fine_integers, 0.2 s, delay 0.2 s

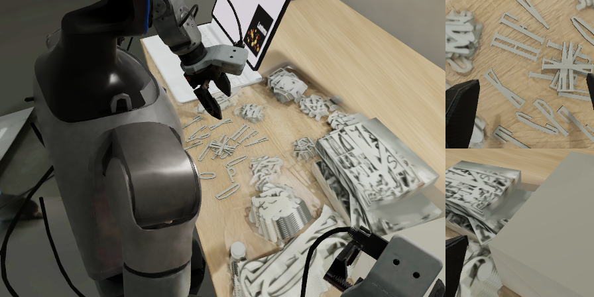R 231 -282 171, 88 37 -31, 37 -93 -6, 82. L 232 152 85, 33 -32 -89, -70 -71 -1, 64. Camera -63 -392 622, 33 60 -73, 88 -48 0
23113,-28184,17146,-23124,-3958,-16603,8220,23158,15205,8480,26756,-11043,6602,6429

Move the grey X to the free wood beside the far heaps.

23113,-28183,17147,-23124,-3959,-16604,8220,21979,12868,6039,26174,-12418,6018,6292
